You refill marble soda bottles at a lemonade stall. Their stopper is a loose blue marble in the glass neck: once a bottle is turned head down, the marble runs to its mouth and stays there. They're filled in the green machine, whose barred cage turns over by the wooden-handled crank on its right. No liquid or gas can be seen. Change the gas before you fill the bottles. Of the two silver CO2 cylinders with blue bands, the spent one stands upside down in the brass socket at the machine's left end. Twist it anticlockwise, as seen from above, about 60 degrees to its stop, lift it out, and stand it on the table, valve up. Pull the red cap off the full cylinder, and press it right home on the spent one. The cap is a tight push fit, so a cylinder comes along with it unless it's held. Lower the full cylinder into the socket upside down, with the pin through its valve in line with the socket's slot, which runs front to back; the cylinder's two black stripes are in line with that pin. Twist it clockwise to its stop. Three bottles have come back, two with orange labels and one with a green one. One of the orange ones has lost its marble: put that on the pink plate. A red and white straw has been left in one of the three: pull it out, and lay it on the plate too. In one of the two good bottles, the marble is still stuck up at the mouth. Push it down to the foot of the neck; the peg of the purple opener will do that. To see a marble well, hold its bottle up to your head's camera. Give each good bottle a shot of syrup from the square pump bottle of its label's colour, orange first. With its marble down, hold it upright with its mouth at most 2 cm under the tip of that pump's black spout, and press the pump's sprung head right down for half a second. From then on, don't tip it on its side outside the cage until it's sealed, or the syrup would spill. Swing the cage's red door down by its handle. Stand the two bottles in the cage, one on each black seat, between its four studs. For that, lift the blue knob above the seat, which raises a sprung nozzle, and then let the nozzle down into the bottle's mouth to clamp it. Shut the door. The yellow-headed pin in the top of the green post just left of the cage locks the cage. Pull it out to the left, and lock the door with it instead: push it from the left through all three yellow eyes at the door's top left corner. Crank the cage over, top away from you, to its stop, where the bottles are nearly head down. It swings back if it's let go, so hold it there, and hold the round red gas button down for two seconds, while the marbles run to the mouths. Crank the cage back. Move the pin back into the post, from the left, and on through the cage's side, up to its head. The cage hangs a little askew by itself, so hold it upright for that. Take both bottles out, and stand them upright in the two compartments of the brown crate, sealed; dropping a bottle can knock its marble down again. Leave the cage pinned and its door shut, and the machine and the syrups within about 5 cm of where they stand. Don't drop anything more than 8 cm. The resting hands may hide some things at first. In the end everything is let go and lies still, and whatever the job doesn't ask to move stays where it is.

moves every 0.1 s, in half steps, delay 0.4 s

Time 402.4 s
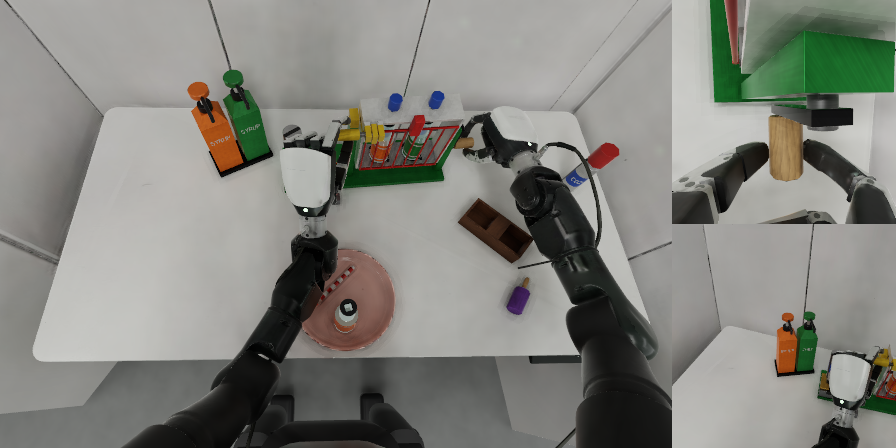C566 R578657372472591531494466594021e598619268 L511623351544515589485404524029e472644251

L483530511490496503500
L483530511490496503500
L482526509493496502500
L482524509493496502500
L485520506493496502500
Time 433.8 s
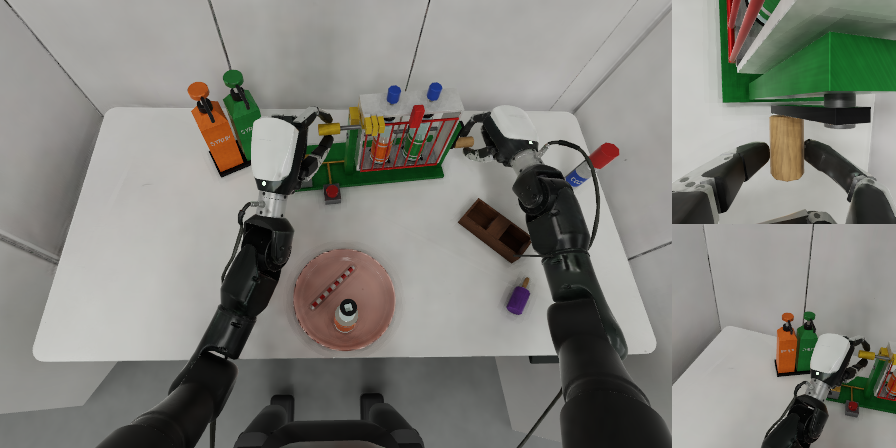C566 R578657373470591530491466594021e593624268 L502624353562538568494416553018e455647251

L486496497
L490496499
L496498499
hold
hold
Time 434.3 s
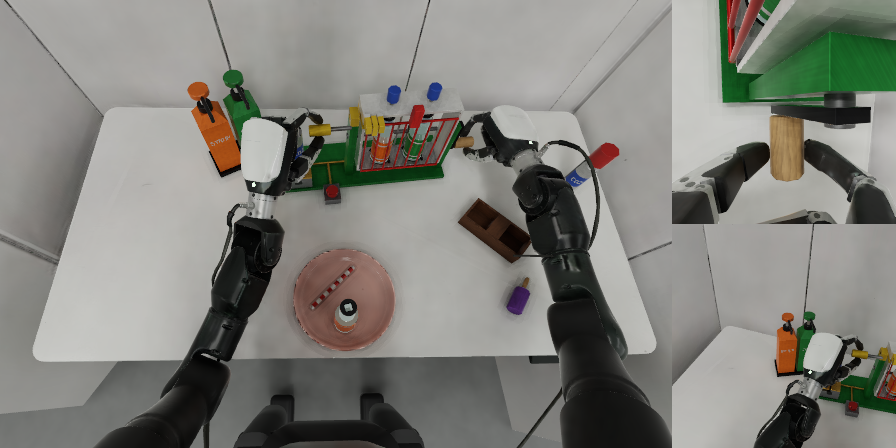C566 R578657373470591530491466594021e593624268 L498624353562538568494416553018e452648250

L498496499
hold
hold
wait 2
R499498502 L499506510484500497490
R499500502 L495514521468500495490
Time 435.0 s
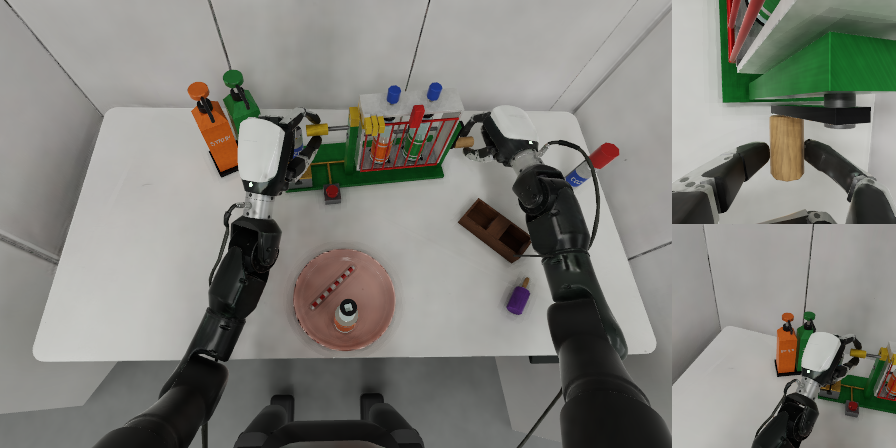C566 R578657373470591530491466594020e593624268 L497624353562538568494415553018e451648250

R501500504 L491512526464498494490
R501498504 L495500526466498495490
R501498504 L500494517480500495490
L503492516484500497490e533490515
L500500517480500497490e539490516
L505498516481500494490
L504494514487498495490
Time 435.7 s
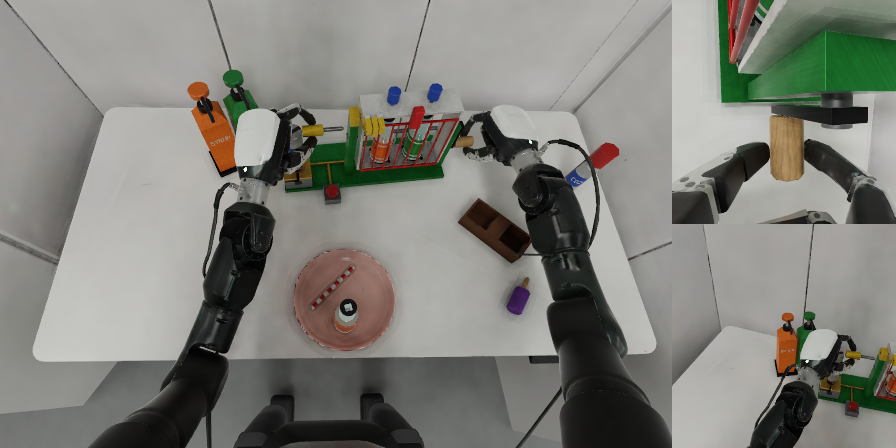C566 R578657373470591530491466594020e593623269 L495629357563554556492433574018e452646253

L504498514486498497490
L506502515484500497490e532486517
Re511492499 L506500515484500497490e538484517
Re511492499 L509496511489500494490
L509496505495500496490
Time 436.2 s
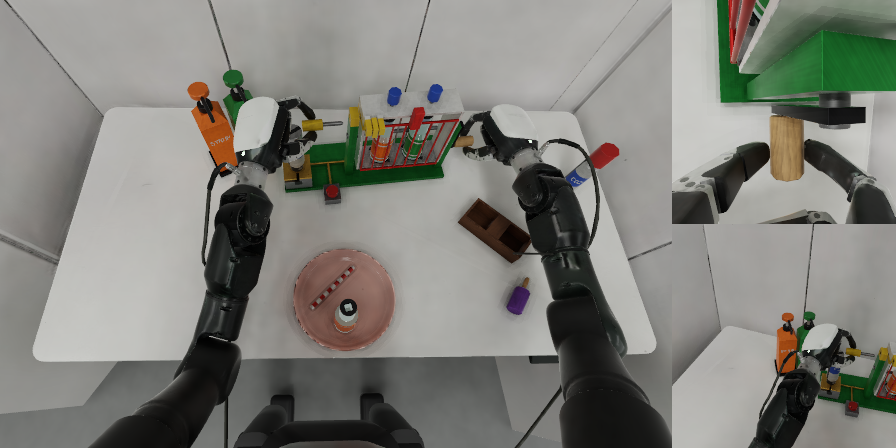C566 R578657374470591530491466594020e593623269 L495630360565560547490445583018e457644257

L506498502
L506500502
L504500501
L504500501
hold
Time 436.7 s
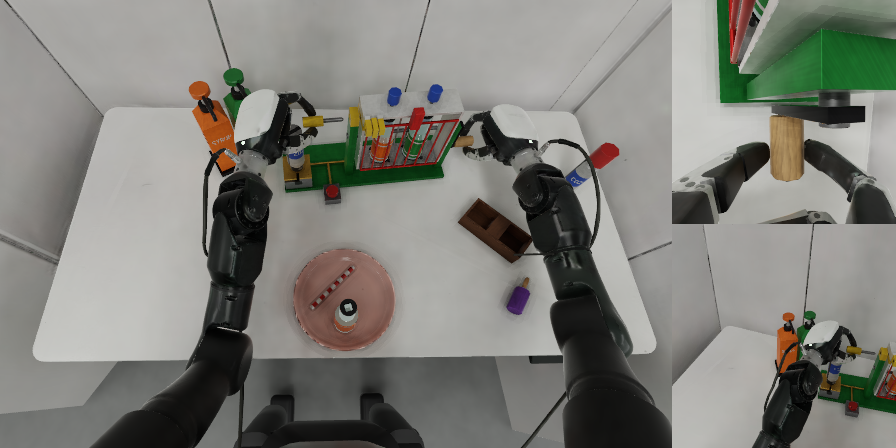C566 R578657374470590530491466594021e594622269 L495630362566562542489453588018e462641260

hold
hold
hold
R499500496
R500500494
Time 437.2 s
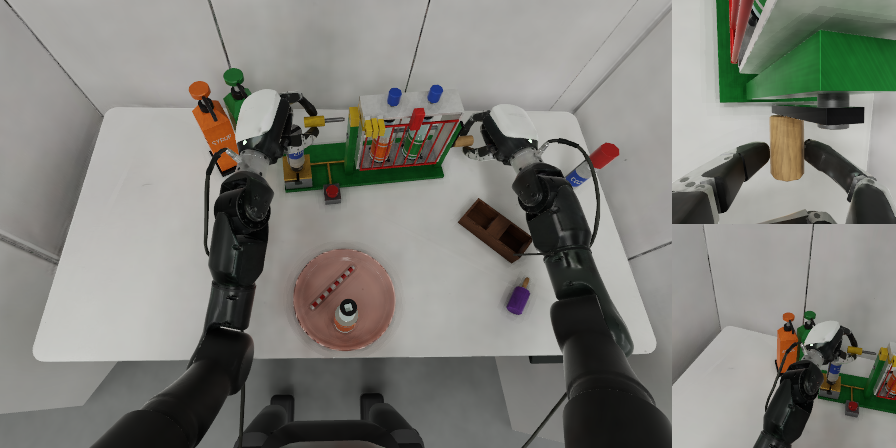C566 R578657374470591530491466594020e594622269 L496630362566562541489453588018e462641260

R499500496
hold
hold
hold
R499500502
R499500504
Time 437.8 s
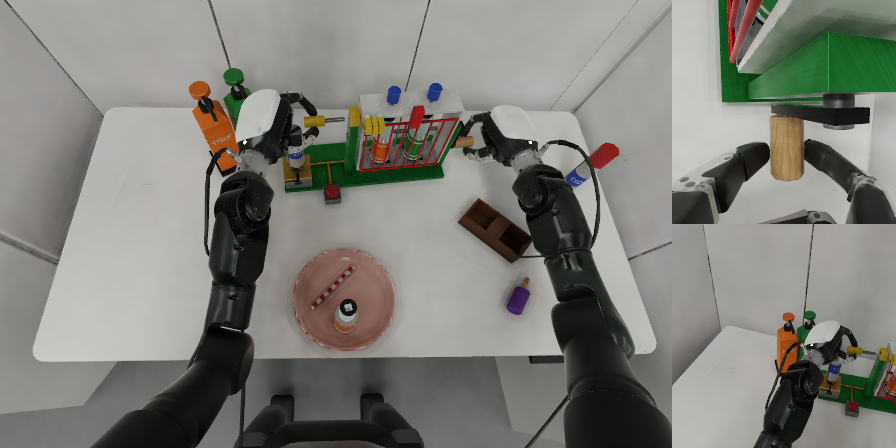C566 R578657373471591530491466594020e594623268 L496630362566563541489453588018e462641260

hold
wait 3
L500496500
L499494502
L499494502
L500496500e511498499
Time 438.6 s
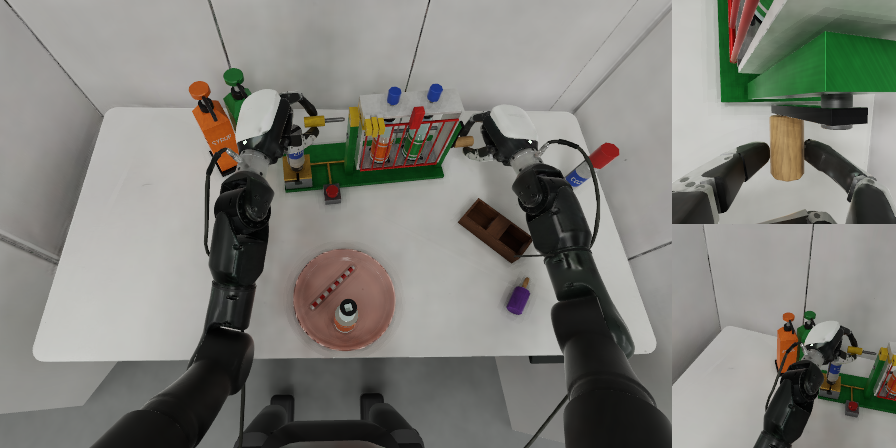C566 R578657373471591530491466594020e594622269 L496630362566563541489453588018e462641260

Le511498499
hold
hold
hold
L504500501
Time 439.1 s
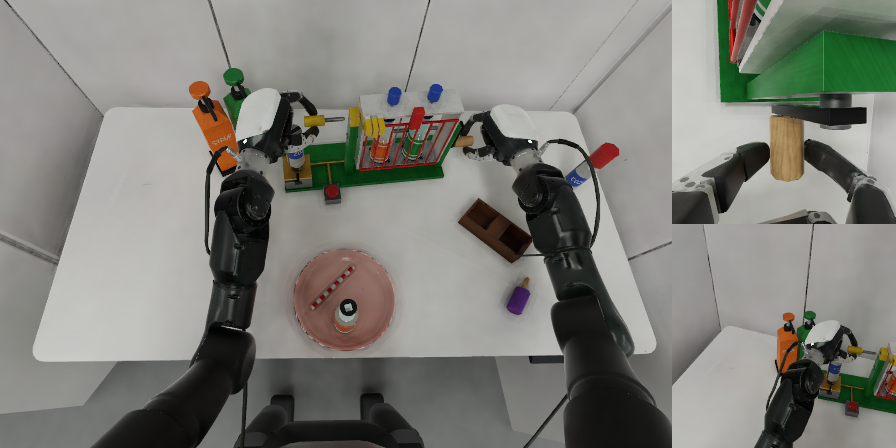C566 R578657374471591530491466594020e594622269 L496630362566563541489454588018e463641260

L508498503
L512498502
L516498501
L516500501e528494499
L516498501e528494499
L521496501
L519498500
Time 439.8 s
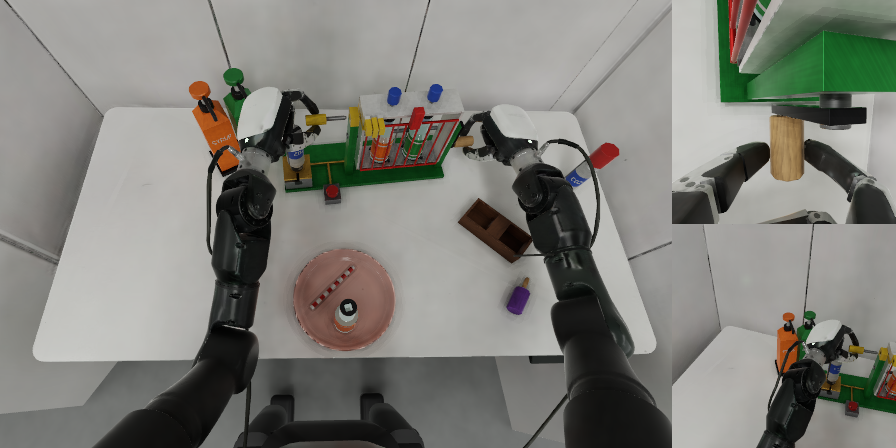C566 R578657374471591530491466594020e594622269 L497629362566563541489454588018e464641260

L513498500
L506498500
L504498499
hold
hold
